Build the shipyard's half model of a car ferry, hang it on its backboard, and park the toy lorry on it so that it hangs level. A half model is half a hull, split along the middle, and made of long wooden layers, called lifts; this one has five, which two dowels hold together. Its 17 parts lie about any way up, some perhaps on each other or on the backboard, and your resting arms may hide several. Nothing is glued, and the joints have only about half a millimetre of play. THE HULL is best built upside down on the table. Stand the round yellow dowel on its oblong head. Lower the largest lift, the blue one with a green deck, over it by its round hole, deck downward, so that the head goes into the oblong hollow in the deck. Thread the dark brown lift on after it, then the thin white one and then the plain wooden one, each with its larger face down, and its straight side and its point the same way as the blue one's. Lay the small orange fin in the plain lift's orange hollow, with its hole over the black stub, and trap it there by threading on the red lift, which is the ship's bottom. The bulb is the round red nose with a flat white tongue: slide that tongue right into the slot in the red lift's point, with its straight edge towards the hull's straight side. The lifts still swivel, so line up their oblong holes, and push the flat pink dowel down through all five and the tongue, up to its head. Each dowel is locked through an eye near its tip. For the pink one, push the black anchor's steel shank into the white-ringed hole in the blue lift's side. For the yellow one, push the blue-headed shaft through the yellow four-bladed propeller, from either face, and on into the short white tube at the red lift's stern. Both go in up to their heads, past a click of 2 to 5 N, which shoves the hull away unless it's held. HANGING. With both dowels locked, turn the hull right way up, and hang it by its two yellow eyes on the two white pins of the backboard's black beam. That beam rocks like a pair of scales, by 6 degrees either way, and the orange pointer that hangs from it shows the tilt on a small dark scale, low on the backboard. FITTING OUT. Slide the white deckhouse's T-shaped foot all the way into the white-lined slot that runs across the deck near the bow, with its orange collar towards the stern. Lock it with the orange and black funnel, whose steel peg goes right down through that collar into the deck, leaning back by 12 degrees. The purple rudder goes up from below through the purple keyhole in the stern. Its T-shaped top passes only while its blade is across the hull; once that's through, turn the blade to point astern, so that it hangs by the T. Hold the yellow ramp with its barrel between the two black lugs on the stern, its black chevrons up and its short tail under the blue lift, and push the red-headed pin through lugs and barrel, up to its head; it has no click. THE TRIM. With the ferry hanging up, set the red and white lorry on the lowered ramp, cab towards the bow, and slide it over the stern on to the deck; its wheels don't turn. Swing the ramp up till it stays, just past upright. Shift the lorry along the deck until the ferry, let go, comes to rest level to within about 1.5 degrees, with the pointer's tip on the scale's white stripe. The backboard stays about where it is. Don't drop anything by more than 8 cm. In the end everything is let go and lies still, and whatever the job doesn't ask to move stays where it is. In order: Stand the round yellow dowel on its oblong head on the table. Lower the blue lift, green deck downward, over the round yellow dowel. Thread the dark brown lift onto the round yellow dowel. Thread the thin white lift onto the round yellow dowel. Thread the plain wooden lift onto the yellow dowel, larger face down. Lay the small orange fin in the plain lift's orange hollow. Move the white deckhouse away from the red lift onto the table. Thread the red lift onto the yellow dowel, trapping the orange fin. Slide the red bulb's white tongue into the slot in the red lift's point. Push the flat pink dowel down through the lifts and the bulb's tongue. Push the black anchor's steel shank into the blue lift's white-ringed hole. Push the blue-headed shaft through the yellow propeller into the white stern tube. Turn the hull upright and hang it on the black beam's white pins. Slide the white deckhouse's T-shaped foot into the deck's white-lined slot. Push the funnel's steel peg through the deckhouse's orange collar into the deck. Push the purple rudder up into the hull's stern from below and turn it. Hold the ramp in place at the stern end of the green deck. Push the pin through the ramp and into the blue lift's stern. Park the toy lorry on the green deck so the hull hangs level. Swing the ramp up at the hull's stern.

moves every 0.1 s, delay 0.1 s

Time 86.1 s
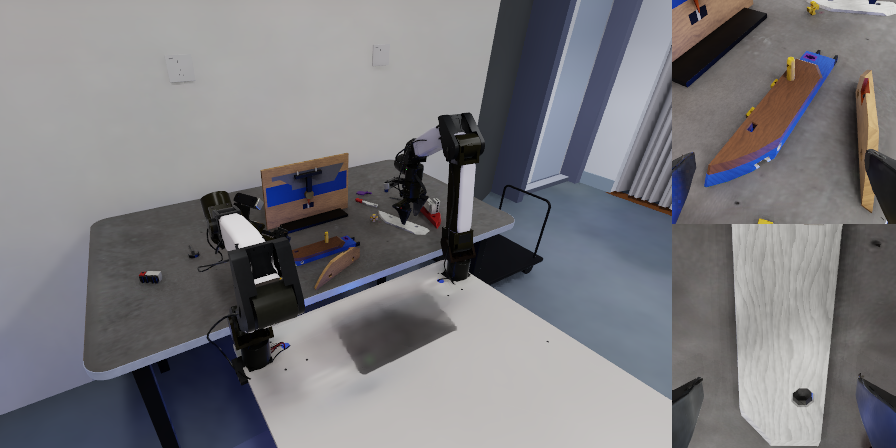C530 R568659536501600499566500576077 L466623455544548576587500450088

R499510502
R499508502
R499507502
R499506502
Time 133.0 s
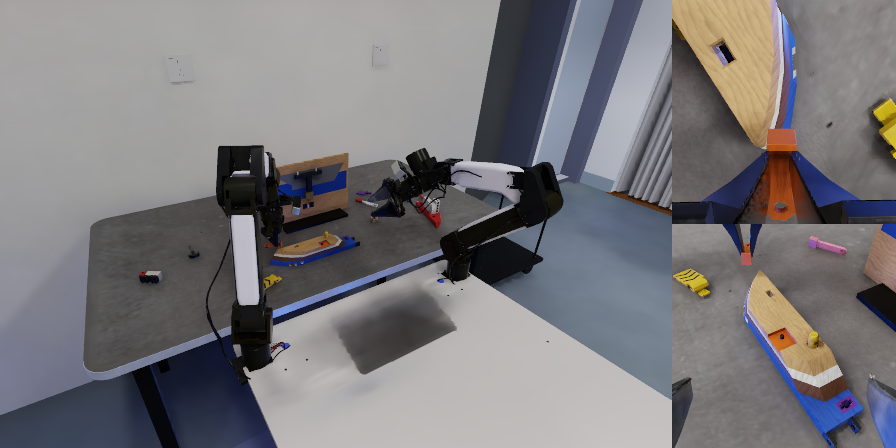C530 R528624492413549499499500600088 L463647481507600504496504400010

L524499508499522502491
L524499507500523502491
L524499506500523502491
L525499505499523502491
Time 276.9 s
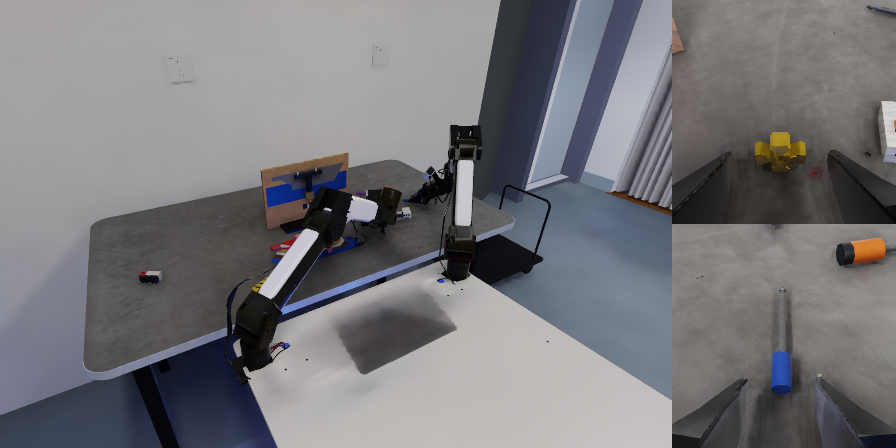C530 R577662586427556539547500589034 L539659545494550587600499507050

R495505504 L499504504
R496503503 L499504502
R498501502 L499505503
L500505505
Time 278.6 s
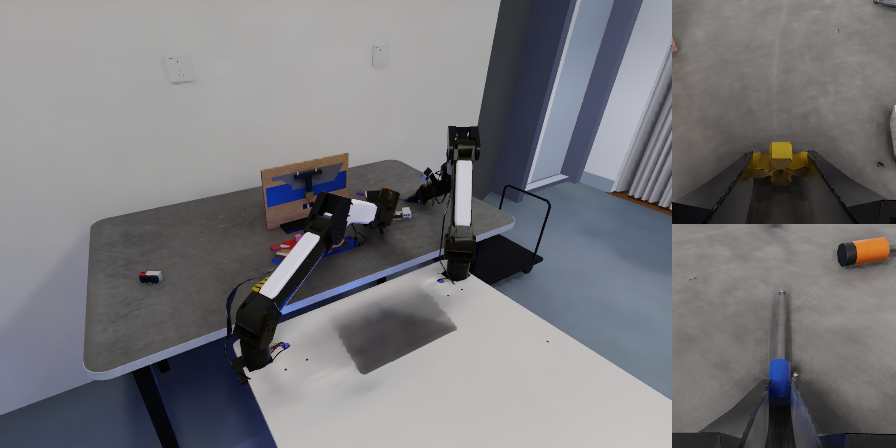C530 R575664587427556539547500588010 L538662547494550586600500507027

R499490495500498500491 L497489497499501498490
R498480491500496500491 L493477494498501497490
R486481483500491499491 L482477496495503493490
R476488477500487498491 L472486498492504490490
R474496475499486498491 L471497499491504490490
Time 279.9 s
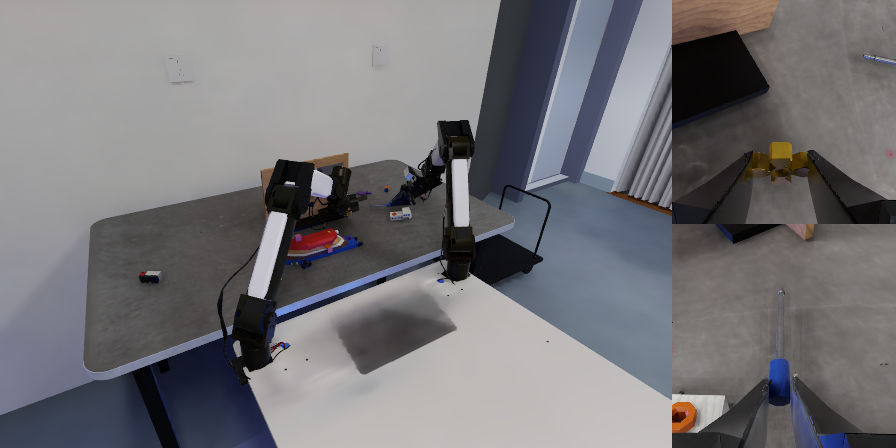C530 R553658562420560501503502600010 L513651537525569568594465501027

R482491471500486501491 L482494478493506489490
R482490469500486502491 L486493478496509491490
R482489467500485502491 L489493475497512492490
R484489470500486502491 L494492477499513493490
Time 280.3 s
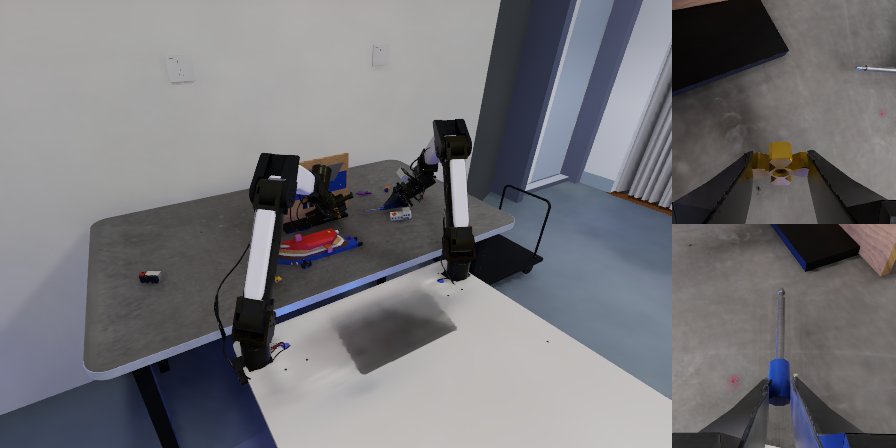C530 R546655551420559487485502599010 L506649527540570559588453495027

R485488468499486503491 L498492484503514497490
R485487466499485504491 L503494487506515500490
R487487468499487503491 L504495490507514501490
R488486467499486504491 L504494494508513502490
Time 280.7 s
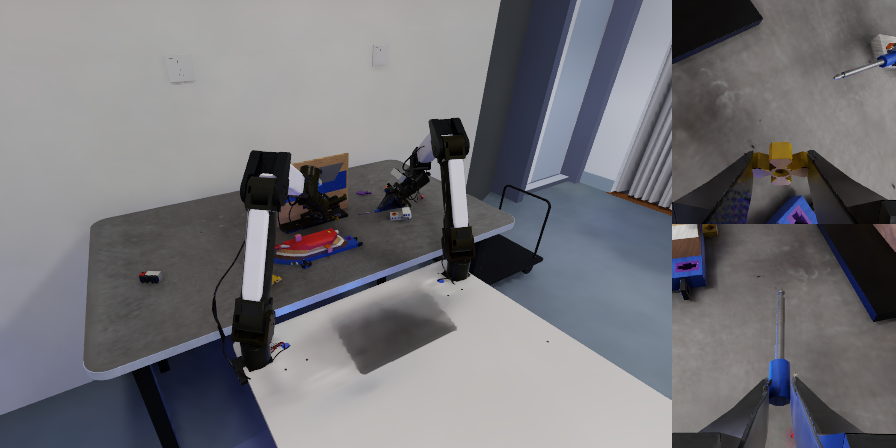C530 R540651540422556472467502595010 L505647521551567554585451480027

R488484465498485504491 L505494496510514503490
R489484468498487504491 L505495496509513503490
R486487470499489504491 L506495495511514504490
R484491471499491504491 L507494495512516504490
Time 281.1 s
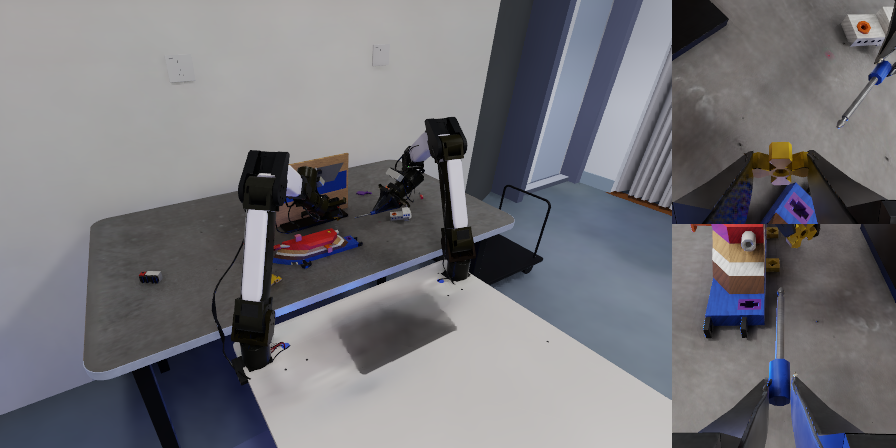C530 R535647529425553459452501588010 L507646520557563552582458462027

R489495479499494502491 L506495497509512503490
R496496491 L505495496510512503490
R500497498 L506495494512514504490
R501497498 L507493493515517504490
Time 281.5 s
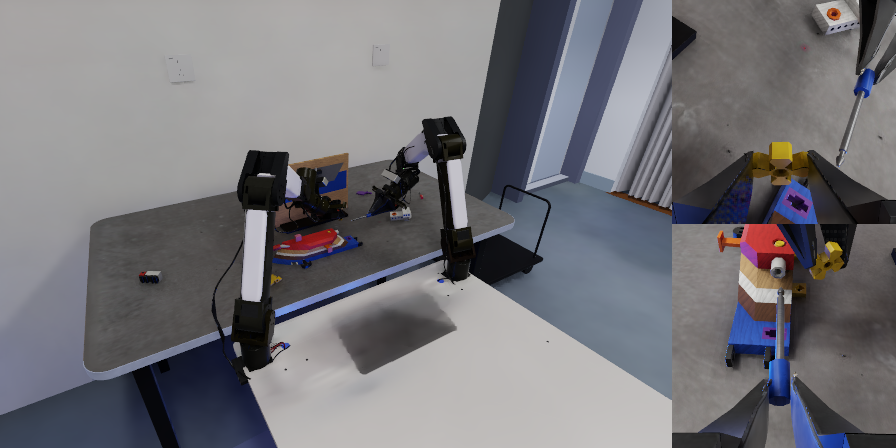C530 R532646524427551455448501585010 L509645518562560550576467444027

R501497498 L507493493516517504490
R501497498 L507493493516517504490
R500497499 L508493492517517504490
R500498499 L507493491517517504490
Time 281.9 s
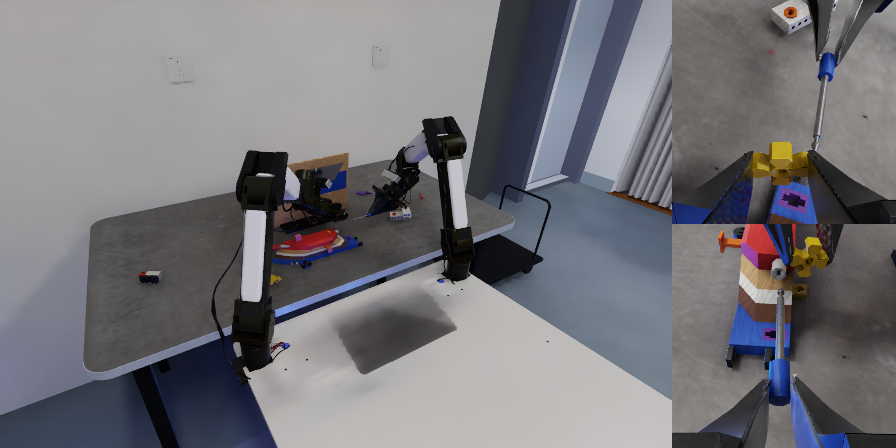C530 R532646524427551454447501585010 L511643515569554547564483425027

L507494492517517504490
L505499494512512502490
L503503497507507501490
L501505498503503500490
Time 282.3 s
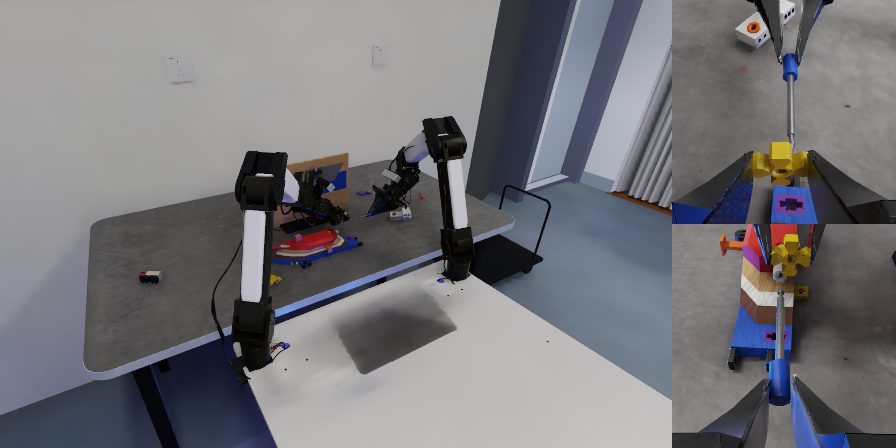C530 R532646523427551454447501585010 L513643513574550545553497415027

L501506498502503500490
L501507498502503500490
L502507499502503499490
L502504499
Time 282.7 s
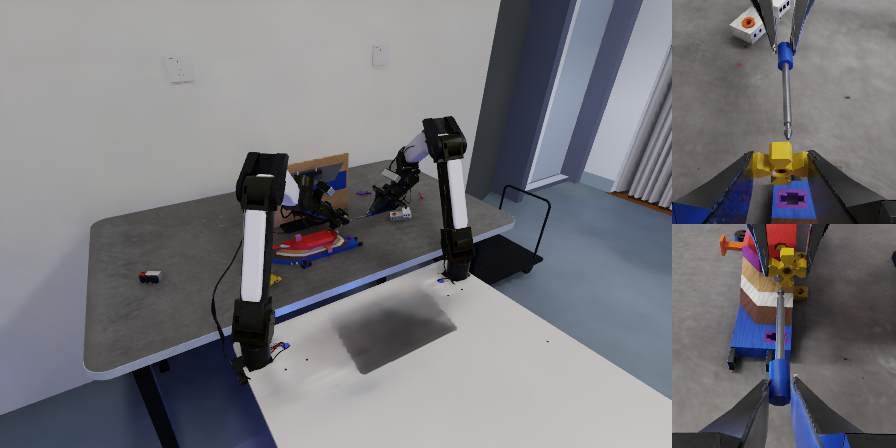C530 R532646524427551454447501585010 L513646512575550544551499414027

hold
L501498499
hold
hold
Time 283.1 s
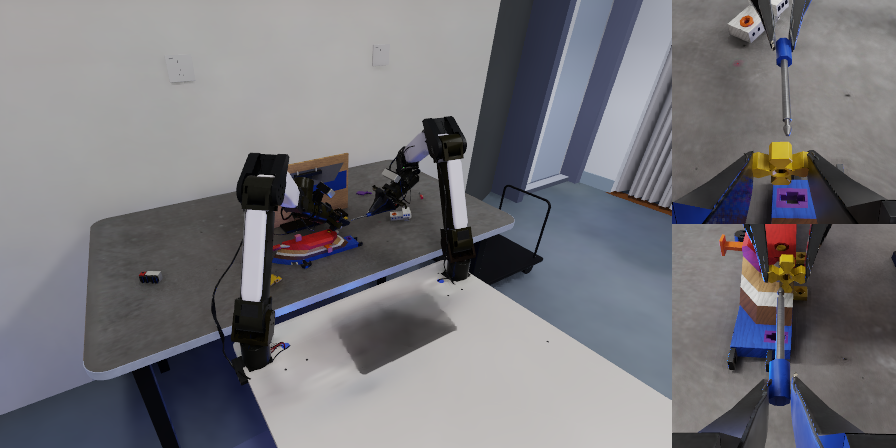C530 R532646524427551454447501585010 L513646512575549544551500414027

hold
hold
hold
hold
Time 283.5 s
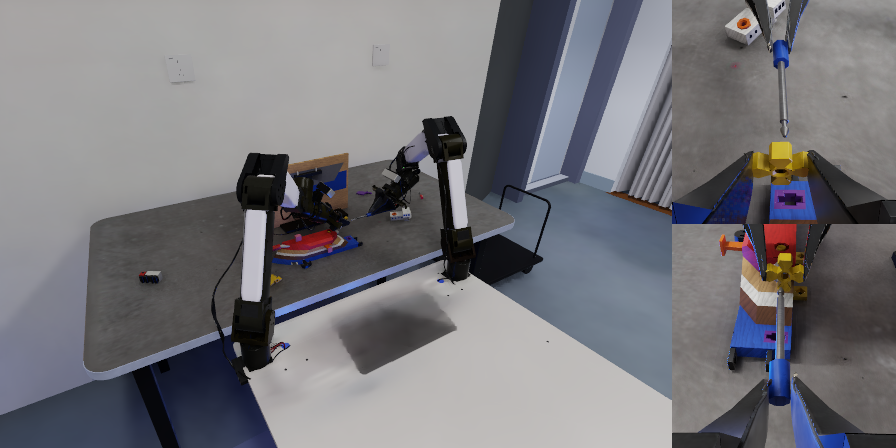C530 R532646524427551454447501585010 L513646512576549543550499413027

R498500498499502500491
R496500495499504499491
R495500497499504499491
R495501499
R497501499
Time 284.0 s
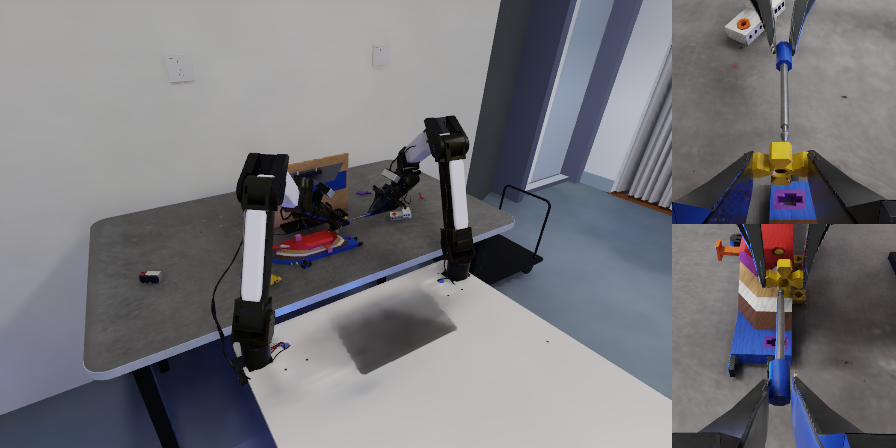C530 R531645522426551457451502587010 L513646512576549543550499413027

R497501499
R497501499
R497501499
R497501499
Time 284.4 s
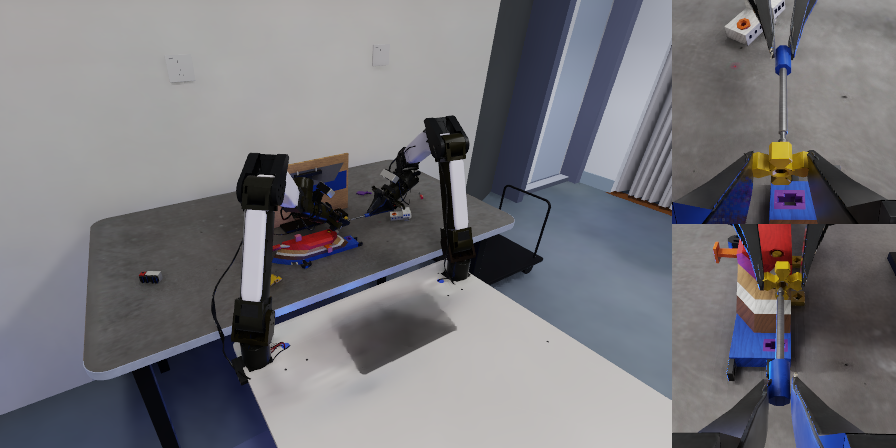C530 R530645522426551457451502587010 L513646512576549543550499413027

R496501498
R495501498
R495501498
R495501499
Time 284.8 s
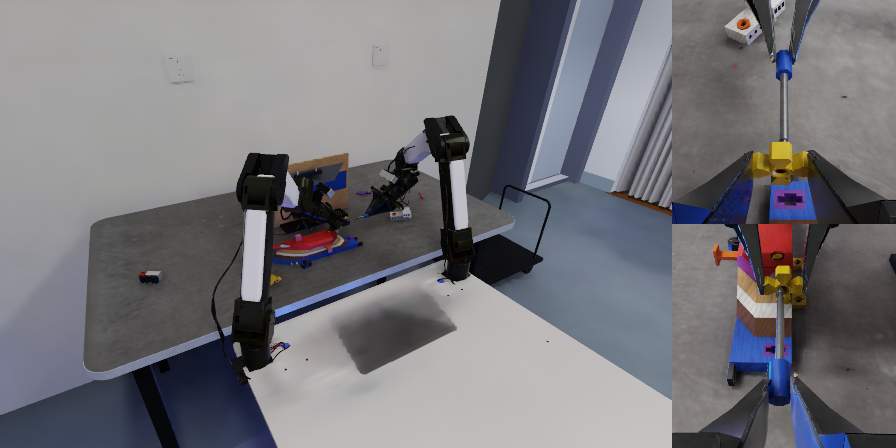C530 R529645521426551457451502587010 L513646512576549543550499413027

R495501498
R497500499
hold
hold
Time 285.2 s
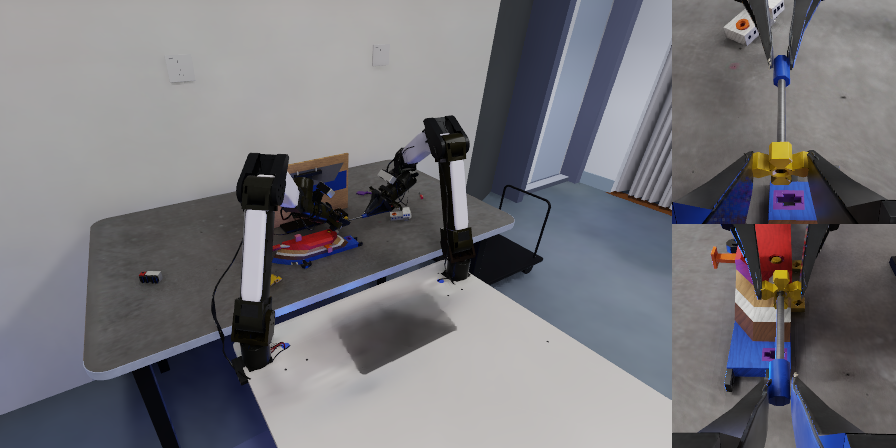C530 R528645521426551457451502587011 L513646512576549543550499413027

hold
R496500498500500500506
R493500496
R494500497
R494500497
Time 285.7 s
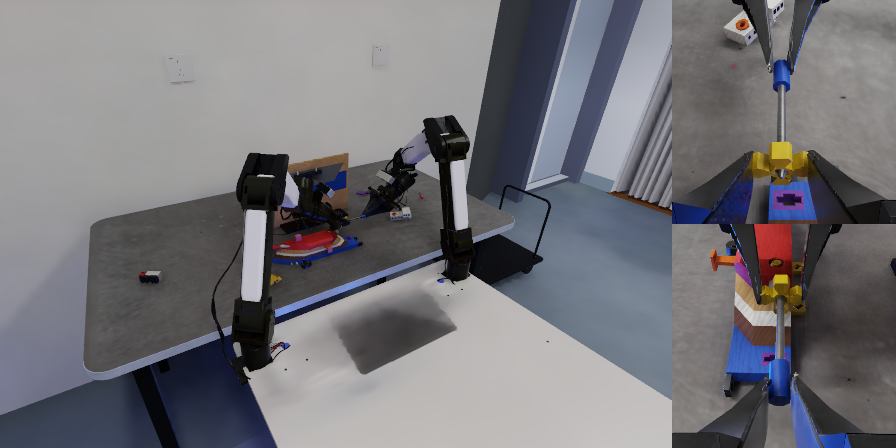C530 R526645520426551457451502587011 L513646512576549543550499413027

R494500496
R495500497
R496500497
R495500497
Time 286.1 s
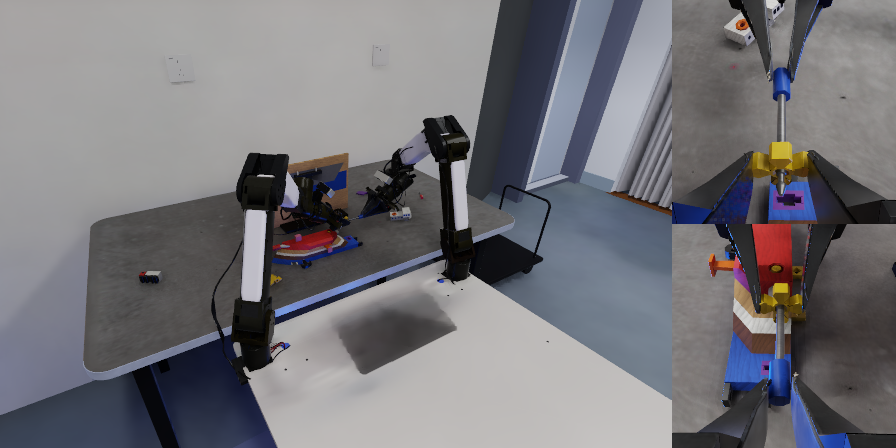C530 R525645519426551457451502587011 L513646512576549543550499413027

R496500498
R498500499
hold
hold
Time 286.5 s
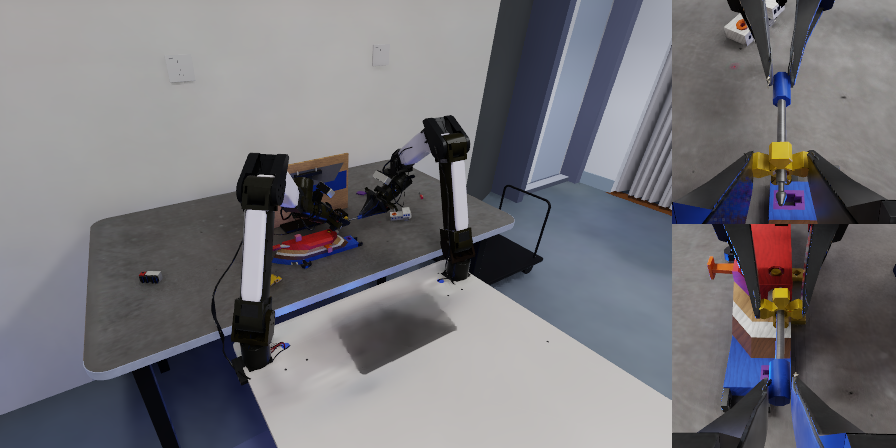C530 R524645519426551457451502587011 L513646512576549543550499413027

L499501500500499501515
L500501500500500501515
L500500500500500500513
hold
hold
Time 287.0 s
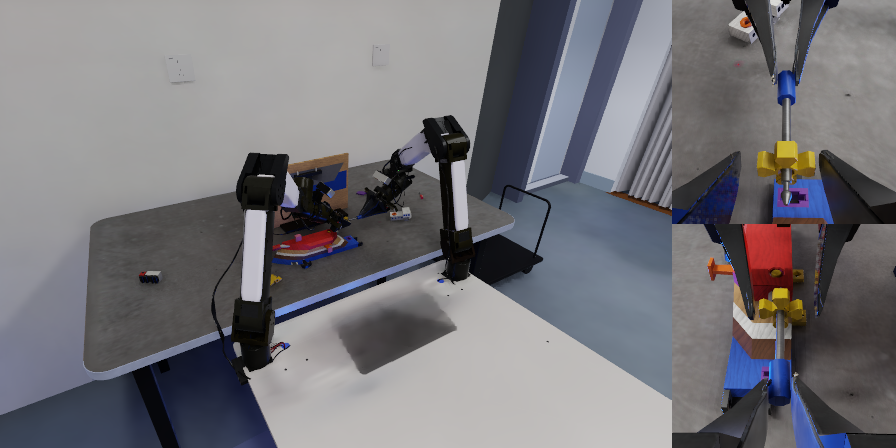C530 R524645518426551457451502587011 L513646512575549544551500414042

hold
hold
hold
hold
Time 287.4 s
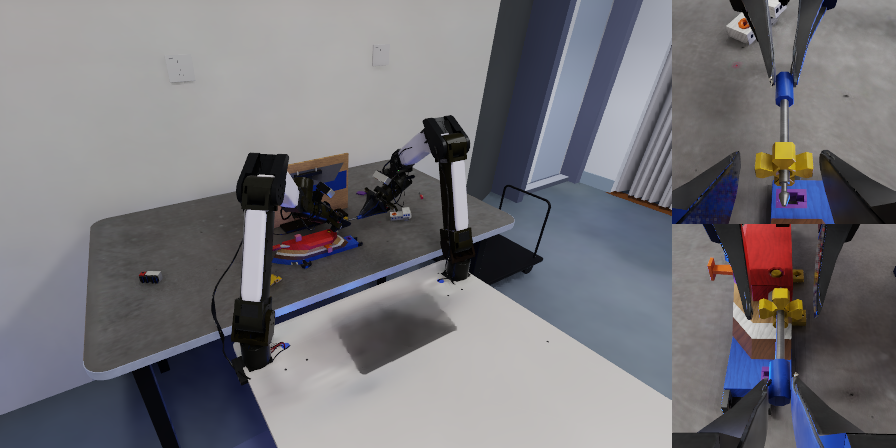C530 R524645518426551457451502587011 L513646512575549544550500414042

hold
hold
R500500500501500500490 L492495495
L484490490
L474489485499500502534
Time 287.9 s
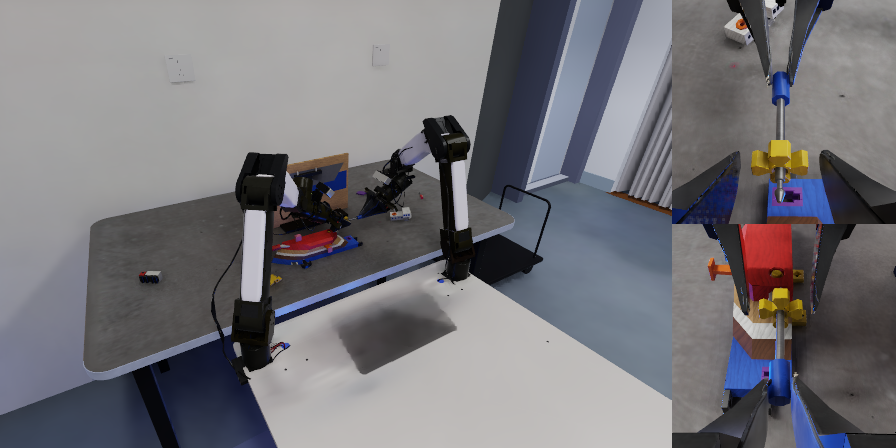C530 R524645518425551457451502587011 L511644510576548544550500413042

L469491483499499504534
L478496486498500504521
L479500484498501505500
L475503479497501507500
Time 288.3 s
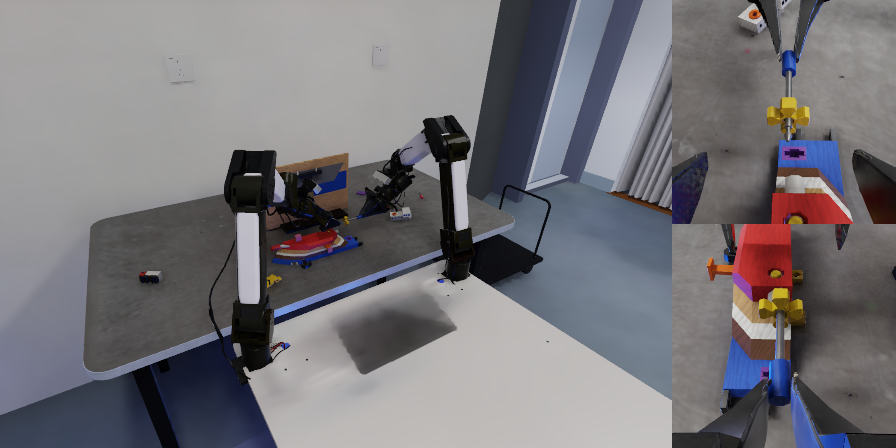C530 R524645518425551457451501587011 L502641505573552544551501414076

L470502477496500507500
R501504499 L469506477496500508500
R501507499 L469512476495501508500
R500508499 L470514477495501509500
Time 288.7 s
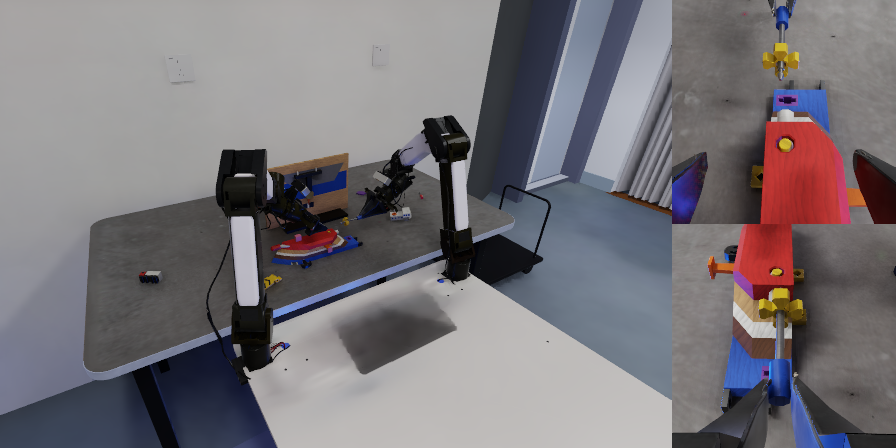C530 R524646518425551457451501587011 L490642497568560542551502414076

R500506500 L482509486496501506500
R500506499 L486507487497502505500
R501506499 L485507485497502504500
R501506499 L483507485496501504500
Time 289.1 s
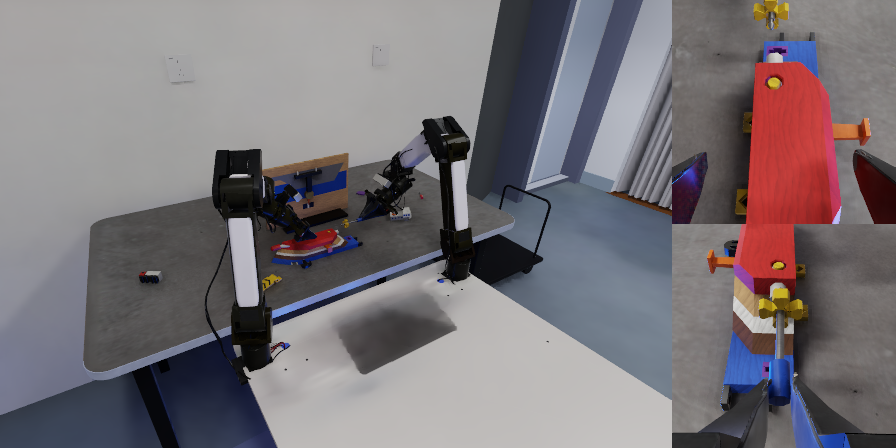C530 R524648518425551457451501587010 L483644492565566538549501413076

R500506500 L487507486496501504500
R500505500 L490506488497501504500
R500504500 L491504490498501503500
R501504500 L492504491498501502500
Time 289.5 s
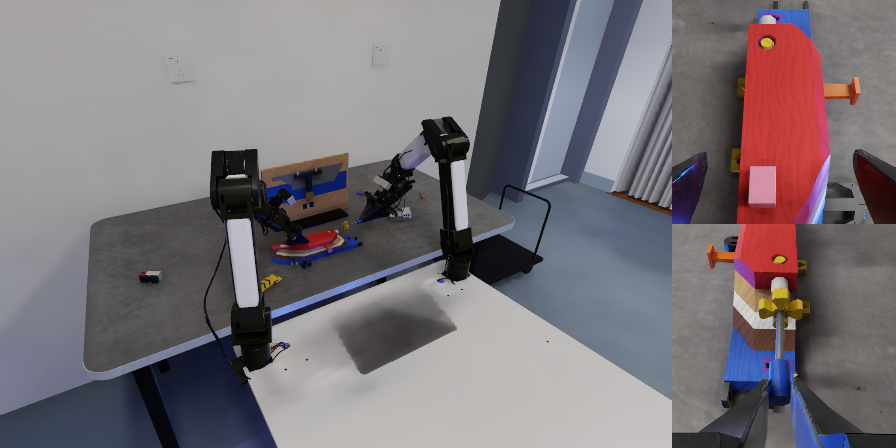C530 R524649517425551458451501587010 L479646488563569535549501413076

R501503500 L494504493
R501506499 L497503495
R501508499499500499490 L499501497
R501509499 L500501497
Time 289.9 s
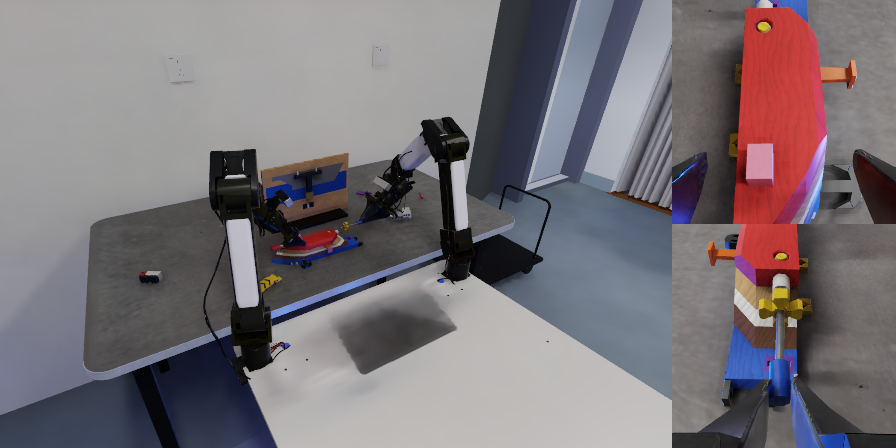C530 R524650517425551457451501587010 L477647487563570535548501412076

R500507499 L500501497
R500504500 L500501498
R500503500
R501502500
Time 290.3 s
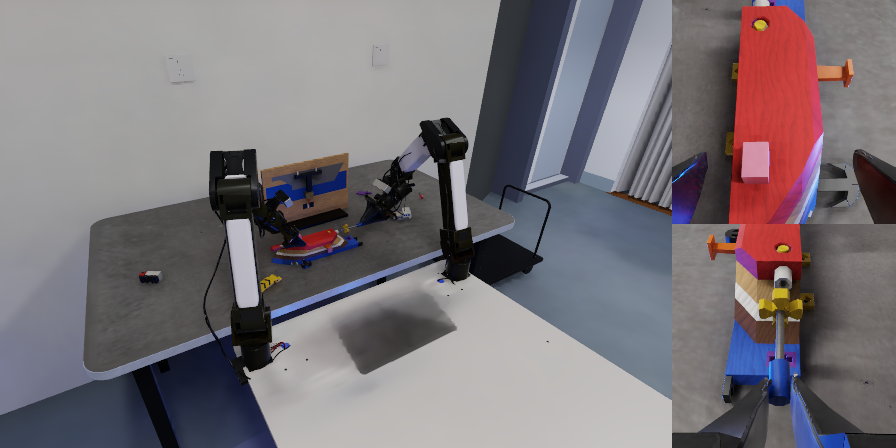C530 R524652517426551457451502587010 L477647487563570534548500412076

R501502500
R501502500
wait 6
L505506503500500501500
L510511506501499502500
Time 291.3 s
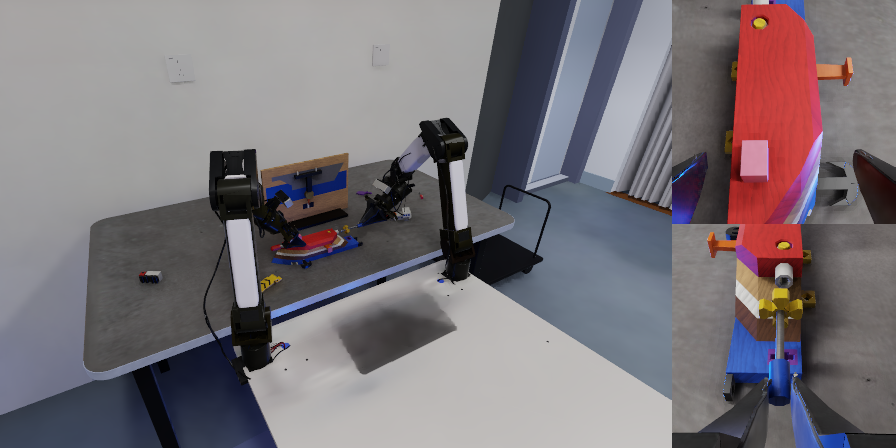C530 R524652517426551457451502587010 L478647487562571534548500412076

L508510507
L506508508
L506507507
L507507506
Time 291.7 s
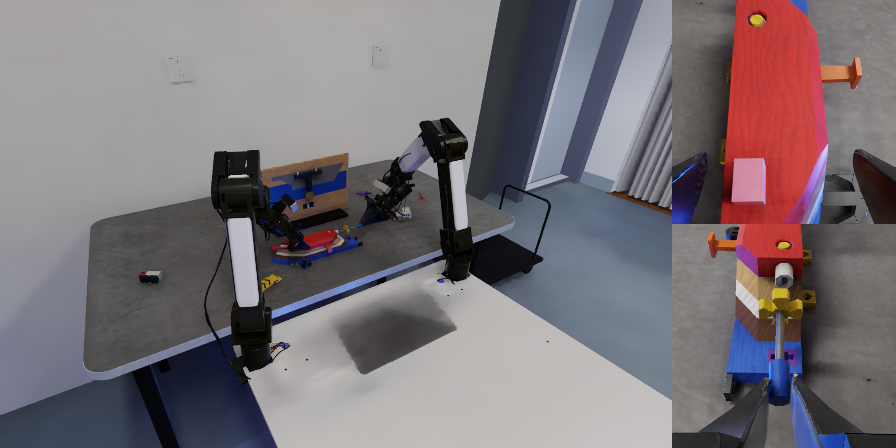C530 R524652517426551457451502587010 L481652488561571534548501412076

L505506506
L504506505
L504504504
L504504504
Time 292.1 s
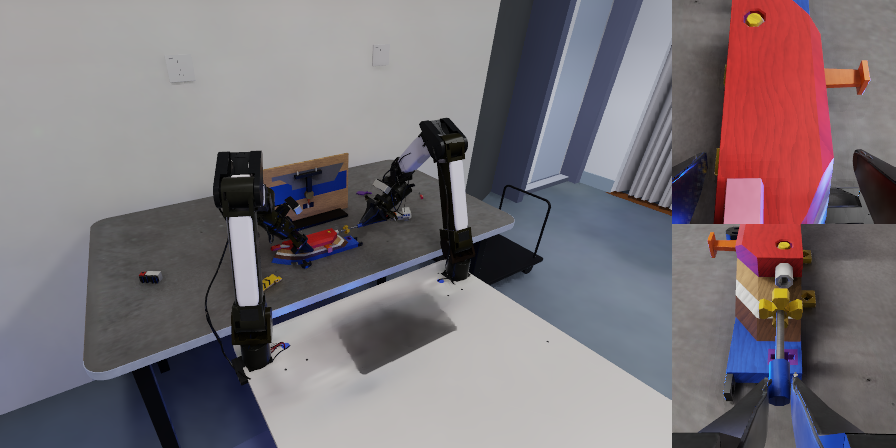C530 R524652517426551457451502587010 L483654490561571535548501412076

L505505504
L504504504
L502502503
L500500503
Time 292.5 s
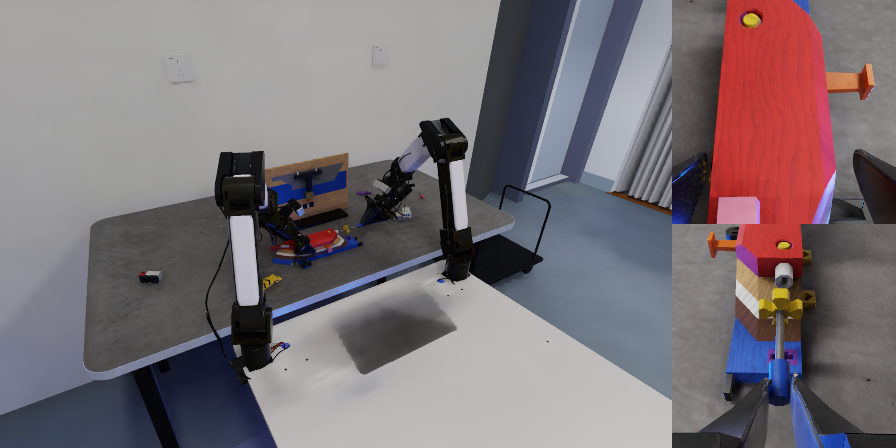C530 R524652517426551457451502587010 L484655490561571535548501412076

L500500502501500500460
L500500502501500500460
L500500502501500500460
L501500500500500500460
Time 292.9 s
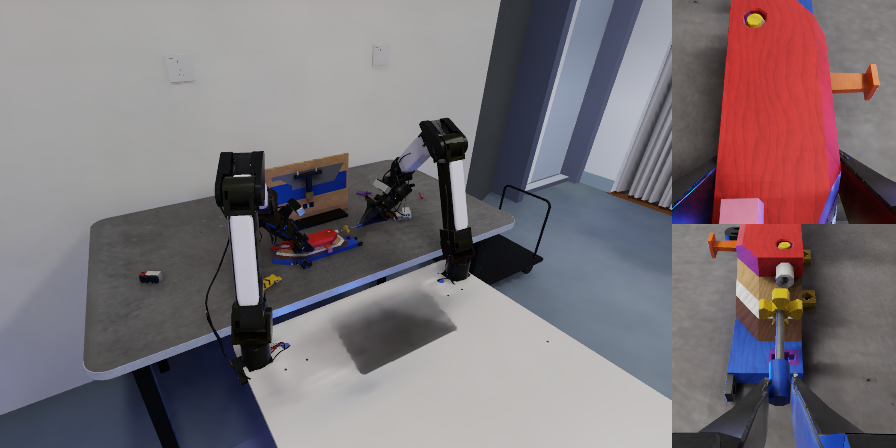C530 R524652517426551457451502587010 L484655491561571535548502412054

L501500500500500500460
L501500500500500500460
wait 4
R498501500
R496501501500499500490
R496501501
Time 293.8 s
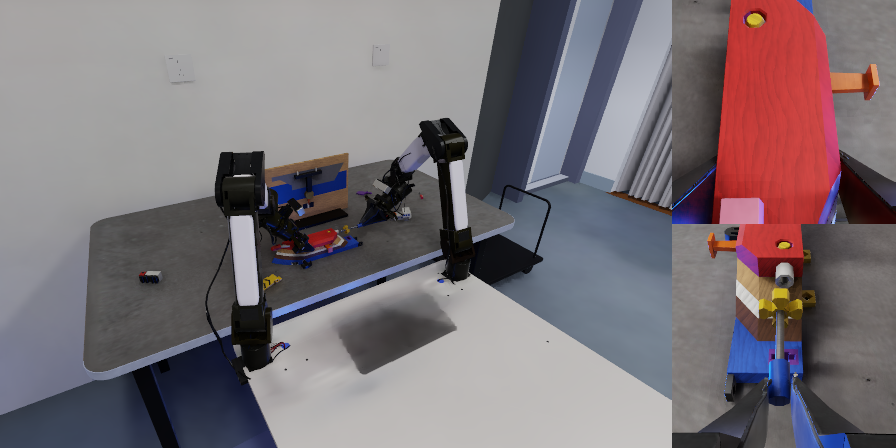C530 R524652517426551457451502587011 L484655491561571535548502413054

R496500499
R498500499
hold
hold
